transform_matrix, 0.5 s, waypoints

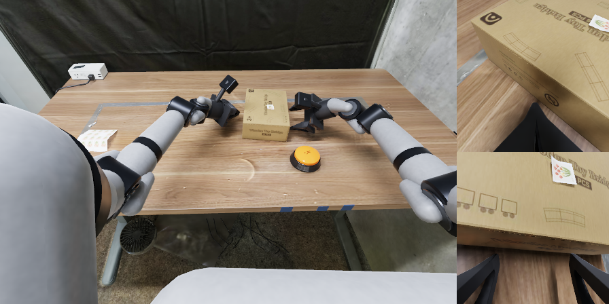R 676 -142 36, 40 67 -62, 87 -7 48, 66. L 696 46 41, 52 -69 -50, -80 -60 -1, 0. Base. Camera 68 59 507, 69 2 -72, 2 -100 0
right matrix: -0.282 0.873 0.399 0.676 0.737 -0.070 0.673 -0.142 0.615 0.483 -0.624 0.036; gripper: 0.066
left matrix: 0.294 -0.801 0.521 0.696 -0.407 -0.598 -0.690 0.046 0.865 -0.009 -0.502 0.041; gripper: 0.000
base: 0.000 0.000 0.000

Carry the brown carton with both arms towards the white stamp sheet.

right matrix: -0.285 0.867 0.409 0.677 0.740 -0.072 0.669 -0.112 0.609 0.494 -0.621 0.042
left matrix: 0.290 -0.806 0.516 0.689 -0.407 -0.592 -0.696 0.010 0.866 -0.009 -0.499 0.039
base: 0.000 0.000 -0.001
